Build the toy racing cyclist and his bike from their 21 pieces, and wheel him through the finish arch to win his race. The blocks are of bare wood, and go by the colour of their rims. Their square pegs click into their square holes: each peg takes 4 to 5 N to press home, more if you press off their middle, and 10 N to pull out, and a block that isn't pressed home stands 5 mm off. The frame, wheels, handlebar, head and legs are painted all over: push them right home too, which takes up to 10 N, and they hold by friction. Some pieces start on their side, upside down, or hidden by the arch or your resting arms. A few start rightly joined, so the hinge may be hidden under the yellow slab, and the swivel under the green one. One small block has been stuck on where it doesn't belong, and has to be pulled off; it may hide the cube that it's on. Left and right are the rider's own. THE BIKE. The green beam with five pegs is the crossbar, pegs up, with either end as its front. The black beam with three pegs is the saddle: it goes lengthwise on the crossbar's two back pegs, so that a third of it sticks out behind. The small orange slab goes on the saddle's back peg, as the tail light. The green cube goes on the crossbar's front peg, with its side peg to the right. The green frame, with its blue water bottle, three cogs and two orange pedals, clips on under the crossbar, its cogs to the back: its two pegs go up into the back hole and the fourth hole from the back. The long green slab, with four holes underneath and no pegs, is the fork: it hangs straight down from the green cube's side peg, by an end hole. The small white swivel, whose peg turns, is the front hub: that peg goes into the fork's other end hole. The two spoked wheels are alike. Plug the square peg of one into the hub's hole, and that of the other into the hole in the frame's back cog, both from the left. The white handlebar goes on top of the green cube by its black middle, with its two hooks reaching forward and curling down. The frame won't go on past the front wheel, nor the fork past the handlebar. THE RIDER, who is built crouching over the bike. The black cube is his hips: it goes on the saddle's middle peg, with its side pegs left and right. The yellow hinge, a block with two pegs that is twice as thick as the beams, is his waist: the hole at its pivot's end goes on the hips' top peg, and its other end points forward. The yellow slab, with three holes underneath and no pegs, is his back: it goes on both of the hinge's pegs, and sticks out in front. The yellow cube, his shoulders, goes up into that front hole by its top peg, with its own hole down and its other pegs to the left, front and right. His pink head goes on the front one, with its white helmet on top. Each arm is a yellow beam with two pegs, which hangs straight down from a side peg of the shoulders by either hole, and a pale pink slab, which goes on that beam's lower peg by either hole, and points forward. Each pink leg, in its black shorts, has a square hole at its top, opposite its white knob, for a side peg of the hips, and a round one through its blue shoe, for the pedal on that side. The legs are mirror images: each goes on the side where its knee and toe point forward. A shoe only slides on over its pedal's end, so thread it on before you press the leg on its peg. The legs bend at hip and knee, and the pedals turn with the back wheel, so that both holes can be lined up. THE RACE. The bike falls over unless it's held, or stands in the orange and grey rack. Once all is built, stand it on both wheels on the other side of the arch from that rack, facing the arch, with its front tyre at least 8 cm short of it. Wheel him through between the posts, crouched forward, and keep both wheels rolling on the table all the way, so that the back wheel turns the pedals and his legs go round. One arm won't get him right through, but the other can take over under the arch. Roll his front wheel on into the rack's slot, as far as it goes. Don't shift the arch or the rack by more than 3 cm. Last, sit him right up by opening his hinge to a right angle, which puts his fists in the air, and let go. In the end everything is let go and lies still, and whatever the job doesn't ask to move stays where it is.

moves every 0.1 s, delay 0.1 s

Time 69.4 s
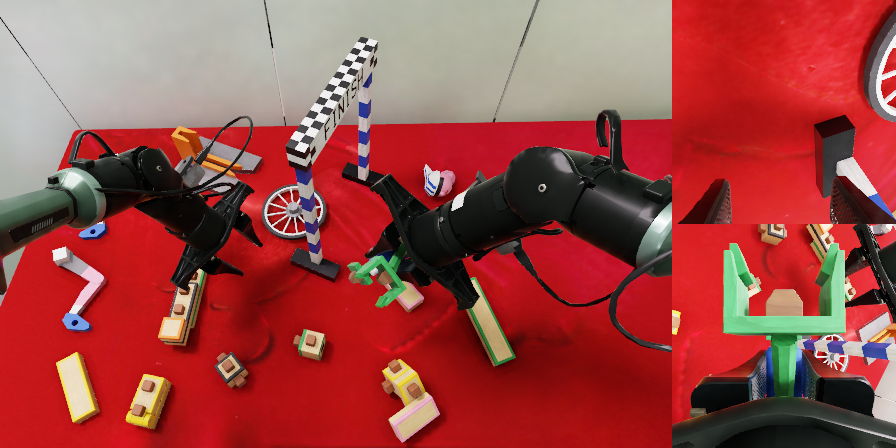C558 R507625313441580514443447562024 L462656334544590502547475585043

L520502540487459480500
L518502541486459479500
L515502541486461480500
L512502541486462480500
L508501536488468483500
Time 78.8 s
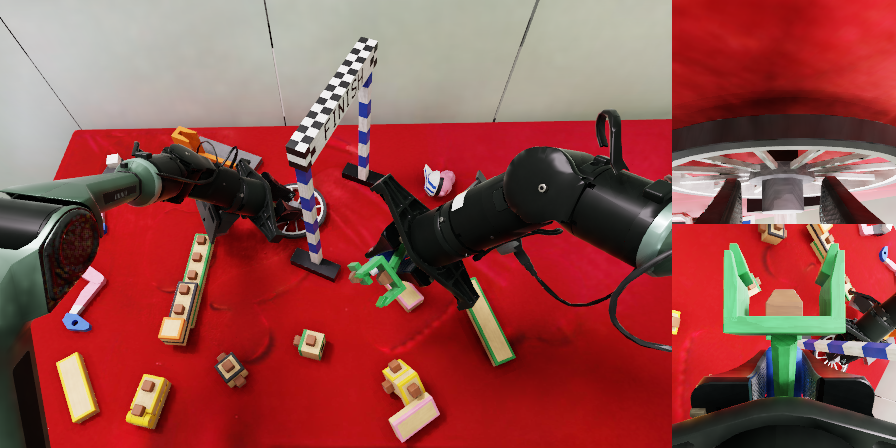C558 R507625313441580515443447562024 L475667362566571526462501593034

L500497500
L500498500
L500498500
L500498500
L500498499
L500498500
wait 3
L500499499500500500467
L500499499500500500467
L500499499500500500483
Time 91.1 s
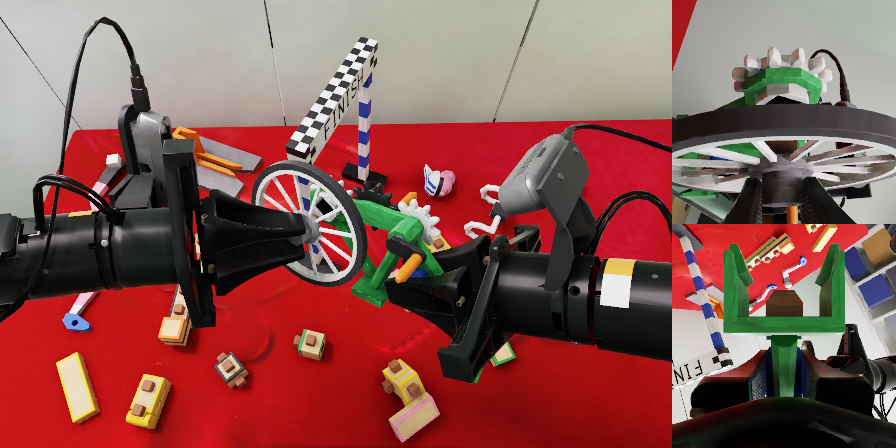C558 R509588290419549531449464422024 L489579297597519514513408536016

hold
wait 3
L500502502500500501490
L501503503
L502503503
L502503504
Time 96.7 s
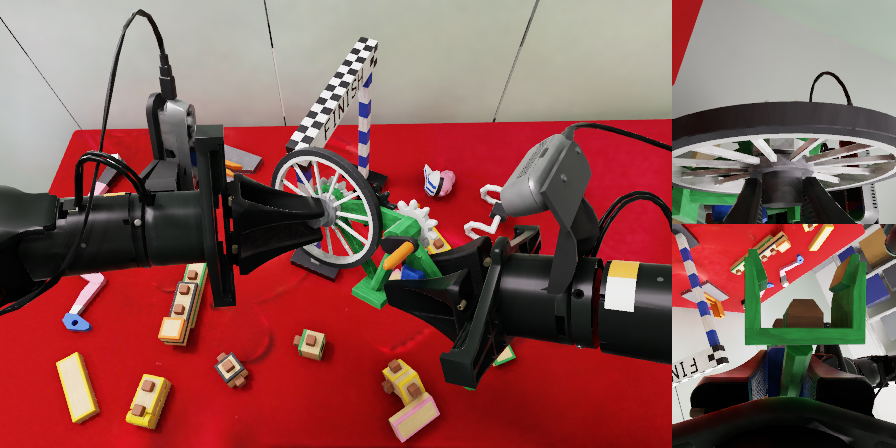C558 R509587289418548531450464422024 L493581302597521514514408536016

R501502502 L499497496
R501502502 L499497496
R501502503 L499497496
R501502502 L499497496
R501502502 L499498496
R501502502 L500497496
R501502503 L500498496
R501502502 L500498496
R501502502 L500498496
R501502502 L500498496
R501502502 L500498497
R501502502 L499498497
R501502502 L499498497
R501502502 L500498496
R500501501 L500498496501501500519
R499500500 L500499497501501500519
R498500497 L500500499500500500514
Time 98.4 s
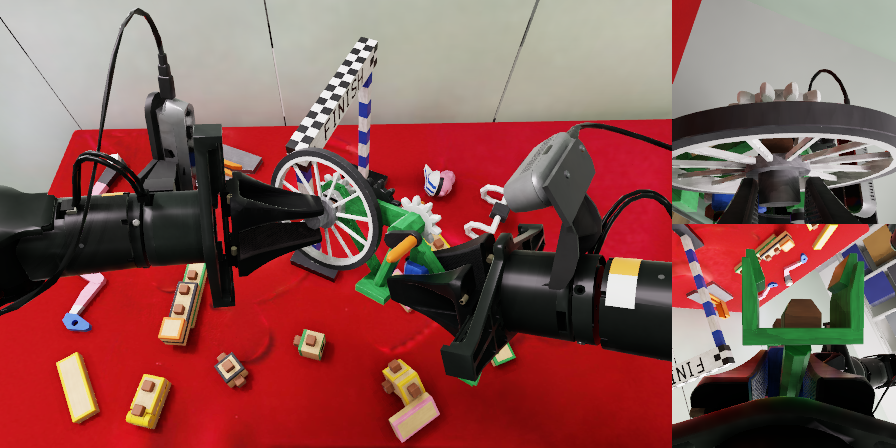C558 R510588290419549532447463423024 L493581302597520514514408536026

R496498496501497500490
R496498496501497501490
R496498495501496501490
R496497495501496501490 L496501500
R495498495501496500490 L492500500
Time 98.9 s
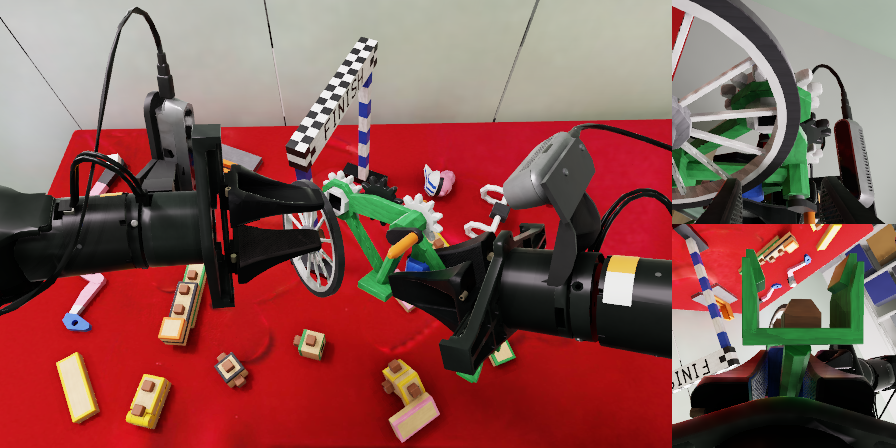C558 R510588291419549533446463424024 L493580301597520514514408535033

R499504499503498497490 L482500498
R502509503506499495490 L473500497
R513523515513502488490 L470508497497499504500
R522533526520504482490 L472515498493498507500
R528538531527502477490 L475529503487494512500
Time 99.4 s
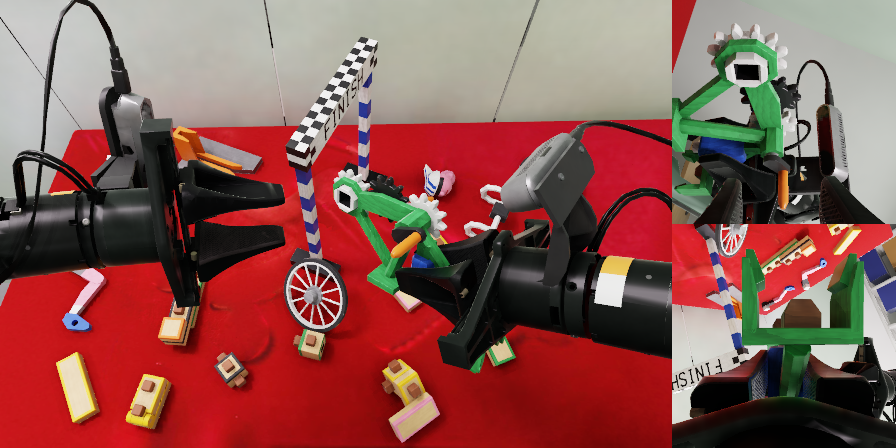C558 R513593295425553539441473424024 L484578301597520515513408536033

R530537531531500474490 L478539508483491515500
R525535523534494474490 L483544513482488516525
R519534516534489474490 L487546516483487516525
R509532504533483477490 L494540516487488513513
R502530496532480481490 L501534514490491509500
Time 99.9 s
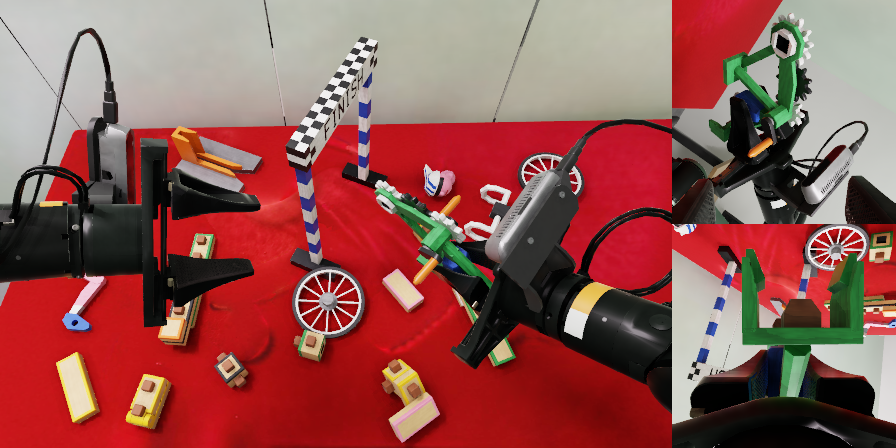C558 R525612305443556560443526422024 L477591303590540520523420555057

R487510499532479486490 L504525510494495506500
R475491505531478492490 L505518507497497504500
R463473509528477496490 L502513505498498503500
R455469507524476498490 L500511504498498502500
R458474502518479498490 L499511503498499502500
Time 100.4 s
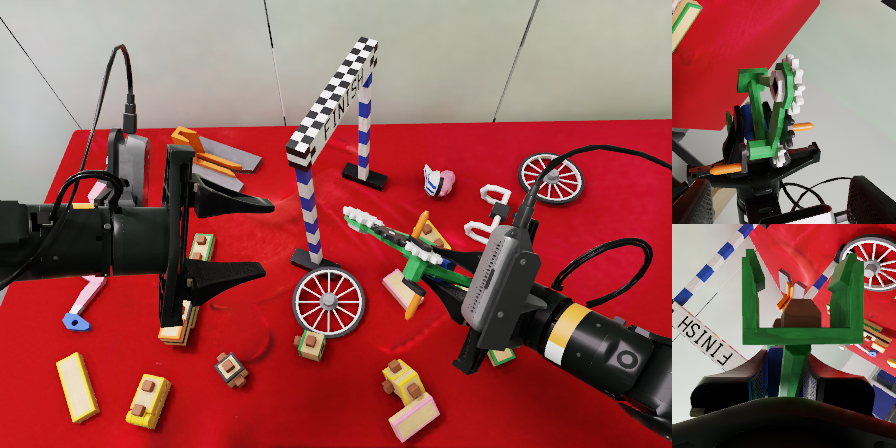C558 R519615307433540563472564429024 L479596306586545523524424561058

R465477500514482500490 L499511502
R476485498509488500490 L499510502
R484490497505492500490 L499510502
R491493498503495500490 L499510502
R494493499502497501490 L499510502
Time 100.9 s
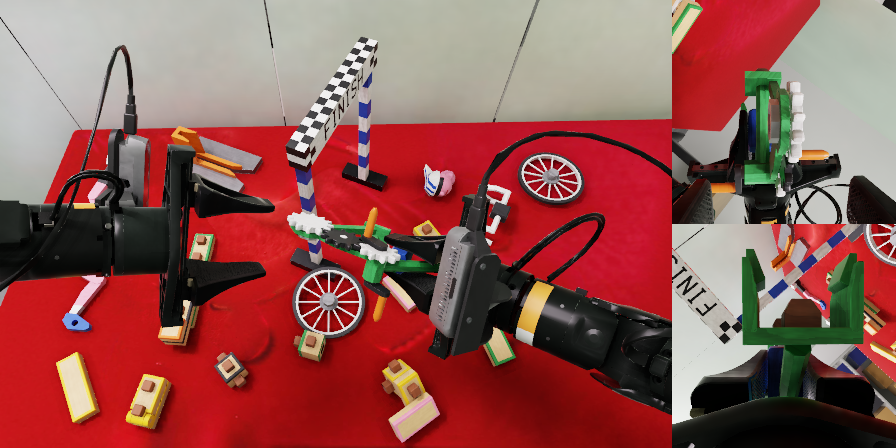C558 R509610308422534553487575435024 L479596306586545523524424561058

R495494499 L499510502
R496494500 L499510502
R496494500 L499508502
R496494500 L499505501
R496494500 L499502501
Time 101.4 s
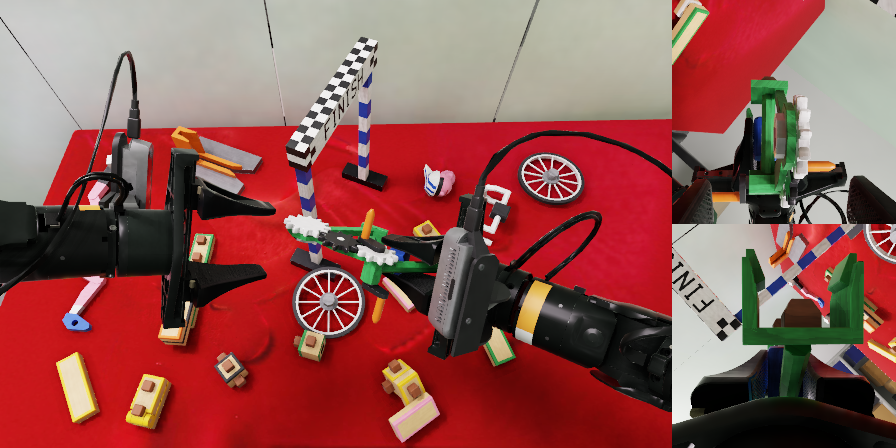C558 R508610307422533553488575435024 L478598306586546522524426562058

R496494500
R496494500
R496494500
R497495500
R497495500
R497495500
R498496500
R498496500
R497496500
R497496499
R497496499
R498496500
R498496500
R498496500
R497496499
R497496499
R497496499
R497496499
R503499503501501500490 L501506498501502503484
R509501508501503499490 L501511497503505506484
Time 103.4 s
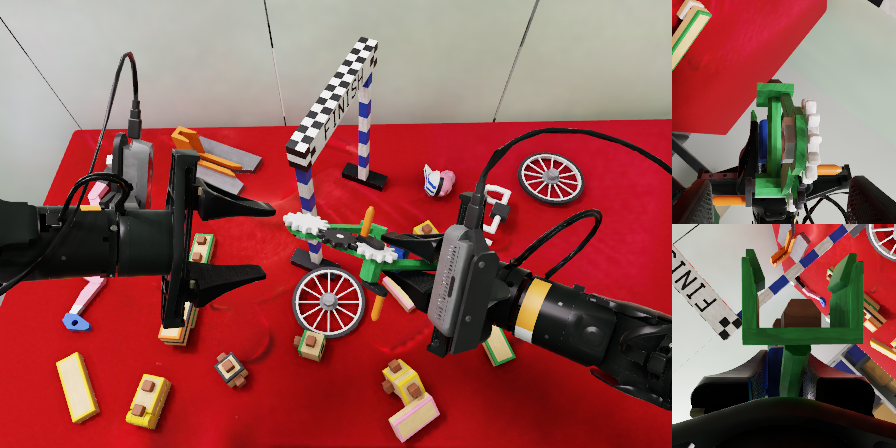C558 R508609308422533553487575435024 L478598306585547522525426562055

R520503517502507497490 L502525493507513514492
R529504524504510495490 L503535490511519520500
R531504524504510495490 L502543488514525525500
R529504521504509494490 L500544489516529527500
R520504513503506496490 L496543491517532527500
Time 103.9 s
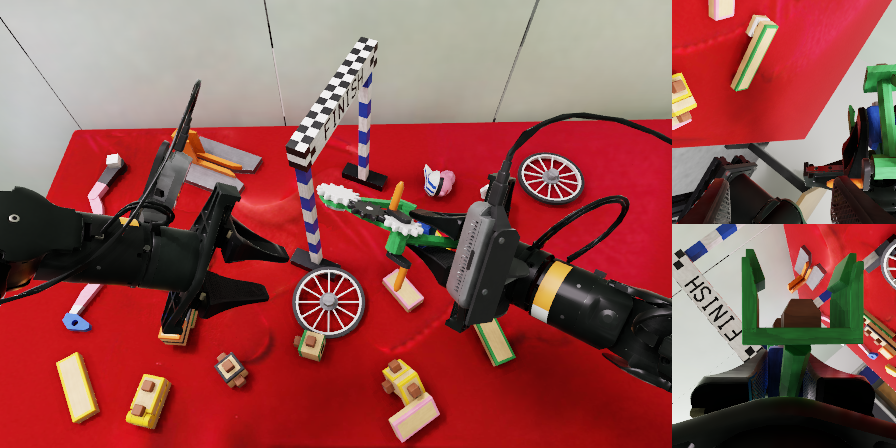C558 R518610317431534564482578439024 L479613302573568507560431541044

R512503507502504497490 L494541492518533526500
R506503502 L493539493517534524500
R503503500 L492537495517535524500
R503503500 L491534498516536523500
R503503500 L490531500516537522500
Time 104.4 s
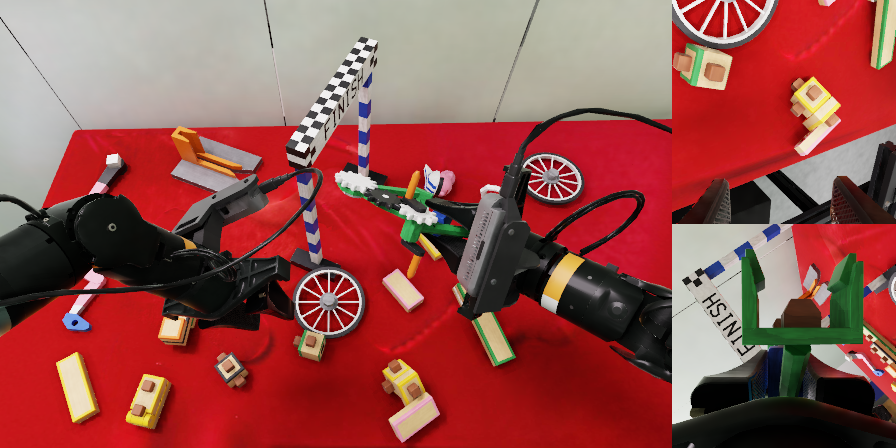C558 R521610319433534566482579442024 L477629298547588494588453496044

R502503499 L490528502516537521500
R501503499 L490526503515538520500
R501503498 L491524506514538520500
R501503498 L492522508514539519500
R501503499 L494519510513539519500
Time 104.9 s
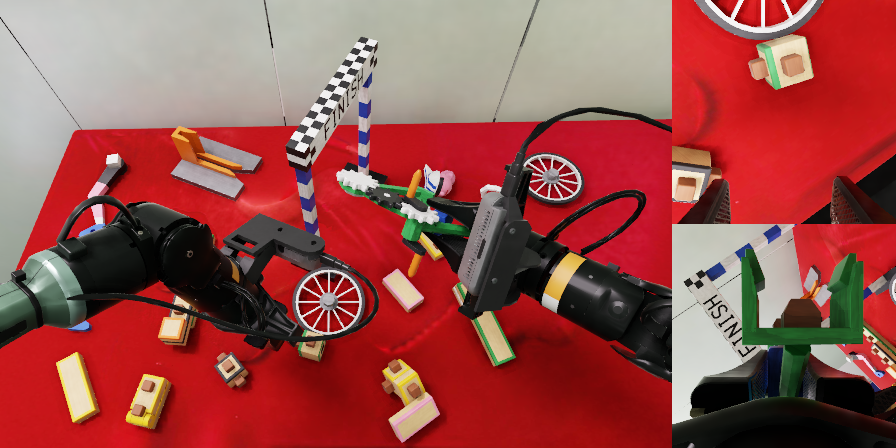C558 R521610319433534567482579442024 L472642297514599494580485442044

R501503498 L496517512513539519500
R501503498 L498515514513540518500
R501503499 L499513515512540518500
R501503499 L502511516511540518500
R501503498 L505509516511540518500
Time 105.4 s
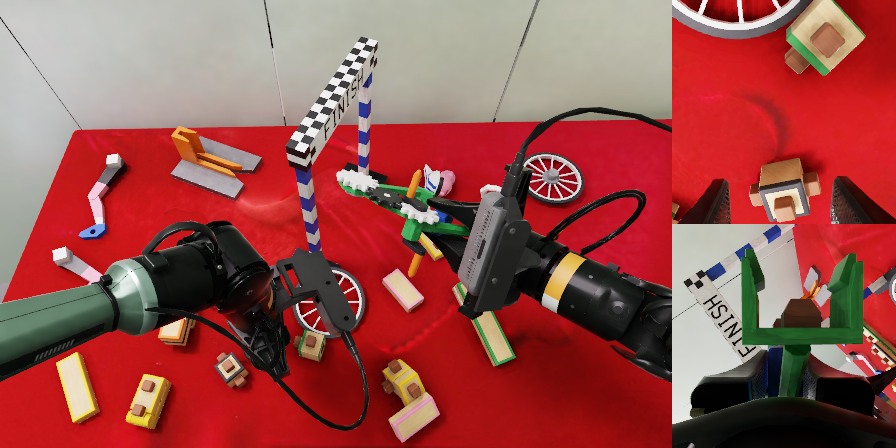C558 R521610319433534567482579442024 L470650300487599508536512407044

R501503498 L508508516510540518500
R501503499 L510507517510540518500
R501503499 L513505517509540518500
R501503498 L516504517509541518500
R501503498 L520503515509541519500
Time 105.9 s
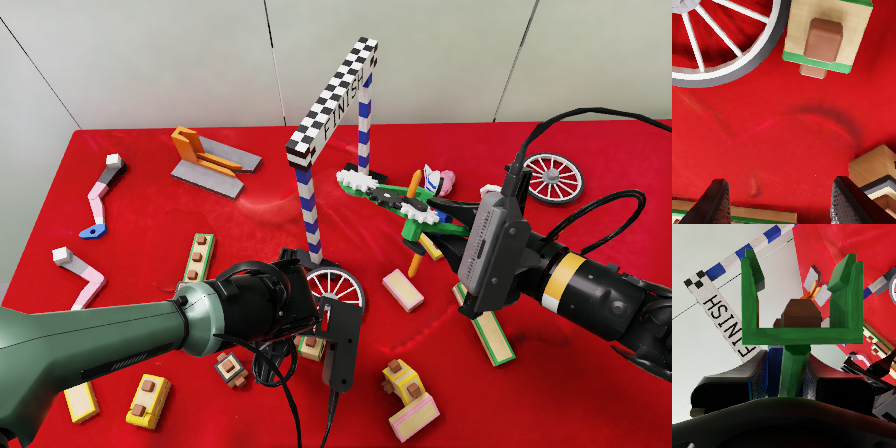C558 R521610319433534567482579442024 L472655306473591531474524406044

R501503499 L523503514509541519500
R501503499 L527502513509540519500
R501503498 L529501512509540519500
R501502498 L531500509509538518500
R501503499 L532500507509537518500
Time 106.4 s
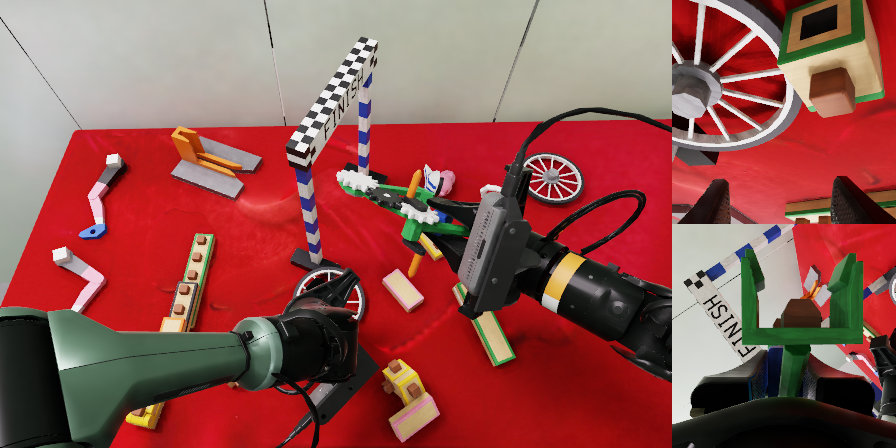C558 R521610319433534567482579442024 L481658311474580555422516440044

R501503499 L529500505508531515500
R501502498 L526499503507526512500
R501503498 L519498502505518508500
R501503499 L514497501504512505500
R501503499 L509497501502506502500
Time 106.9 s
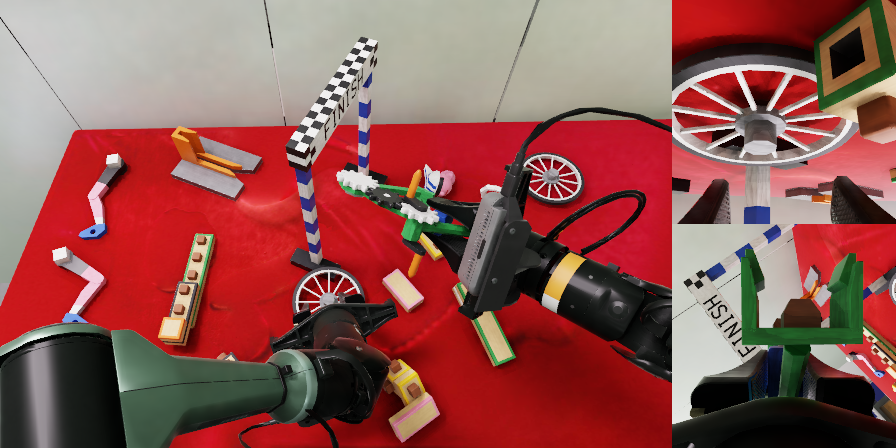C558 R521610319433534567482579442024 L490659312484571569403502476044

R501503498 L506497501502503500500
R501503498 L504497501
R501503499 L503497500
R501502499 L502498500
R501503499 L502498500
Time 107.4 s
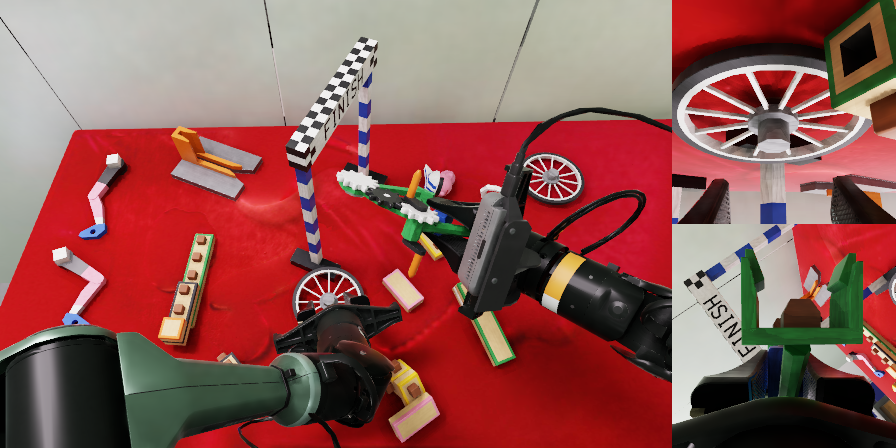C558 R521610319433534566482579442024 L491659313486570570402501479044

R501503498 L502498500
R501502498 L502498500
R501503499 L502498500
R501503499 L502498500
R501503498 L501498500
R501503498
R501503499
R501502499
R501502498
R501502499
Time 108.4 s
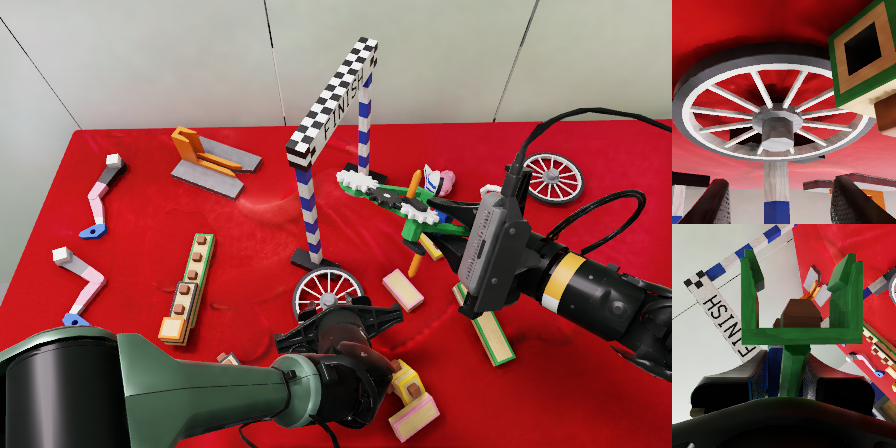C558 R521610319433534566482579442024 L491659313486570570402501480044

R501503499
R501503499
R501502499
R501502499
R501503499
R501502499
R501502499
R501503499
R501503499
R501502499 L500501501
R501503498 L500503501
R501503499 L499507505
R501503499 L498512508500499500500
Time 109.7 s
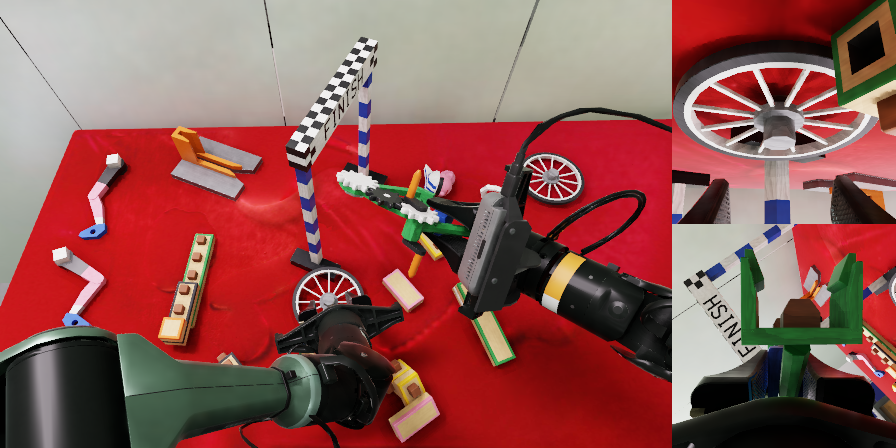C558 R521610319433534566482579442024 L491659313487569571402502479044

R501502499 L497517511
R501502499 L496520514
R501503499 L496519515
R501502499 L496517514
R501502499 L498513510
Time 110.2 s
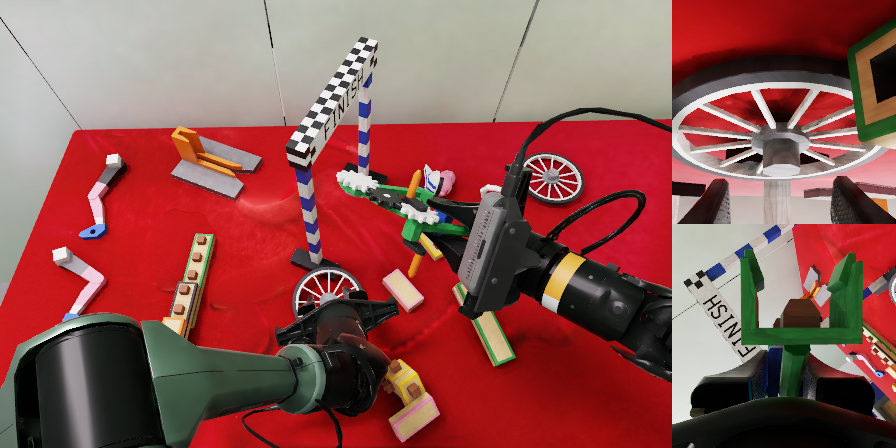C558 R521610319433534566482579442024 L490664317486569571402502479044

R501502499 L499510507
R501503499 L500508504
R501502499 L500506502
R501502498 L500505502
R501502499 L500504502
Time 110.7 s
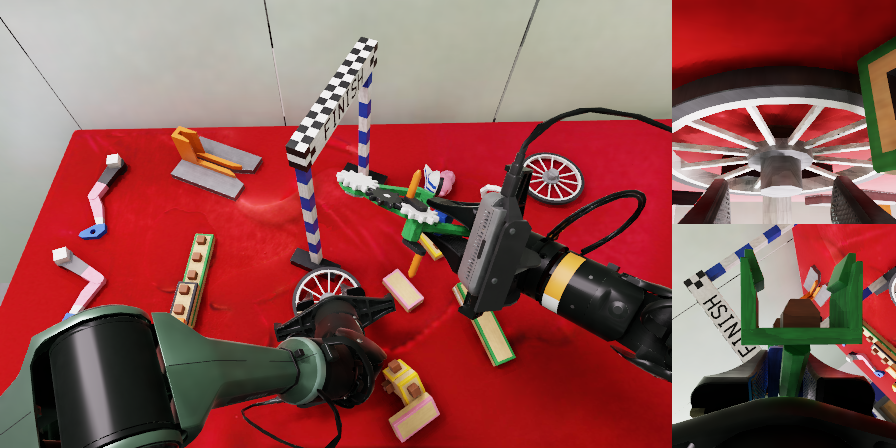C558 R521610319433534566482579442024 L489666319486569571402502479044

R501503499 L500504502
R501503499 L500504501
R501502499 L500505501
R501502499 L500504501
R501503499 L500504501
R501502499 L500505501
R501502499 L500505501
R501502499 L500504501
R501502499 L500504501
R501503499 L500505501
R501502499 L500505501
R501502499 L500505501
R501503499 L500505501
R501502499 L500504501
R501502499 L500503501
R501502499
R501502499
R501502499
R501502499
R501502499
R501502499
R501502499 L501500500500500500460
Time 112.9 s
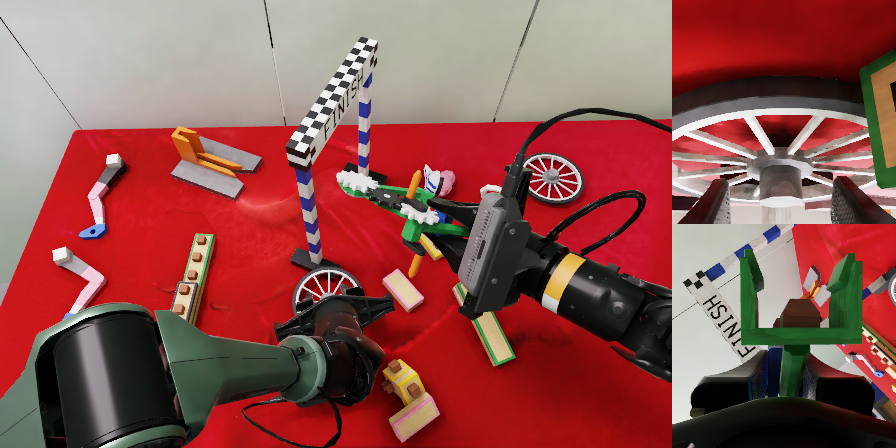C558 R521610319433534566482579442024 L489667319486569571402502479044

L501500500500500500460
L500500500500500500473
L500500500500500501485
L500500500500500501485
L500500500500500501485
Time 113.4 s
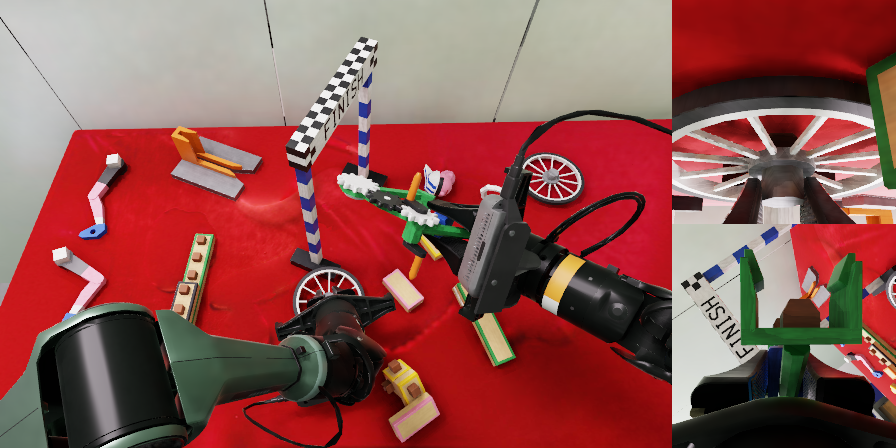C558 R521611319434535566482579441024 L490667319486569571402502479016

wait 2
L498500499
L498500499
L498500499
L498500499
L498500499
L498500500
L497500500
L498500500
hold
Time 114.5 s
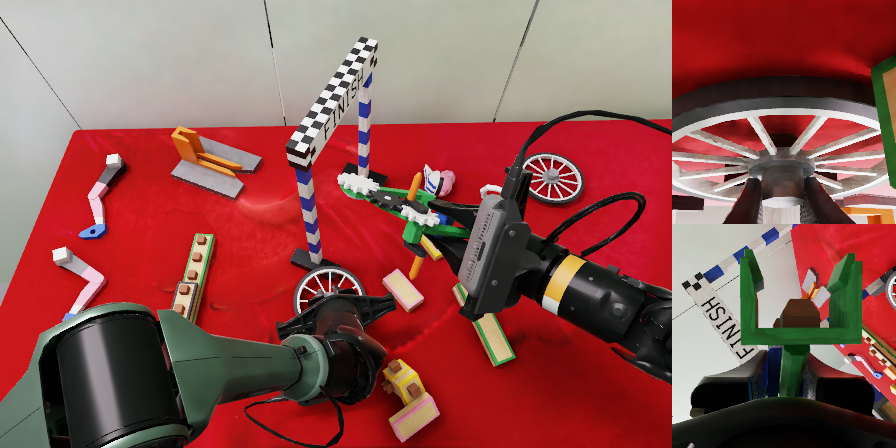C558 R522611319434535567482579441024 L490667320486569571402502479016

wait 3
R500499500499501502490 L499496499
R500497501497503503490 L500492498
R501494500492508508490 L500482496500499499490
R501492499487512513490 L500473494499499498490
R496493492480513518490 L493469488496495495490
R491494485474512520490 L486469484494491493490
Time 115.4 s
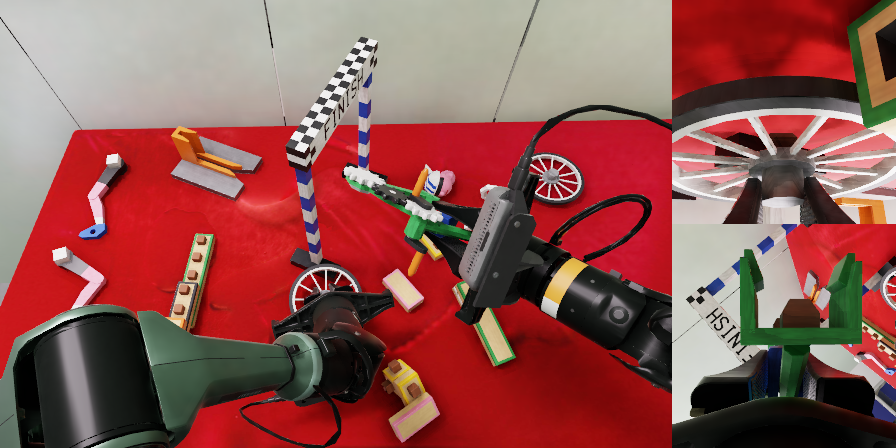C558 R522610318438537569468568435024 L488661318485571569403502476016

R481495474468509519490 L475471474488485489490
R474495467465506517490 L465474465483480486490
R471494462464504516490 L463474454478477480490
R471495460463503515490 L464474446475476477490
R471494457465500515490 L473475440474477473490
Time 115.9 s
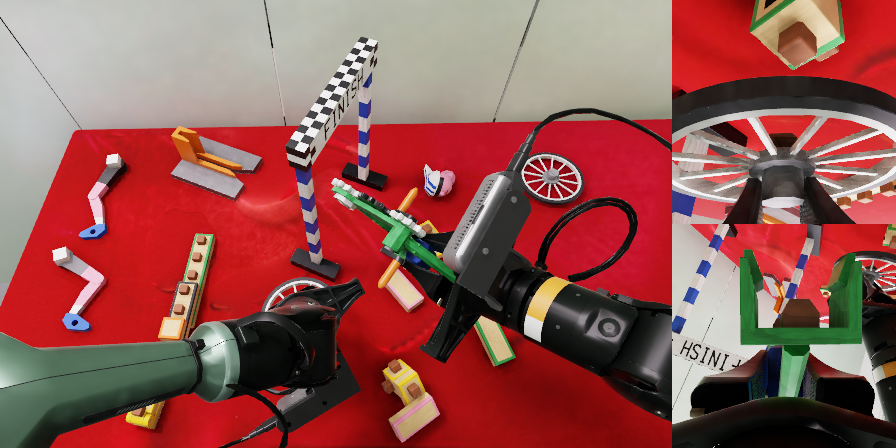C558 R514609306436551557449527418024 L479649305486585551413514452016

R472493457468498514490 L482476437473478472490
R476491463475497512490 L493478440473478471490
R480490470480497510490 L500480445473477471490
R486490480488497507490 L509478452473477471490
R490492488494498505490 L515475456473477471490
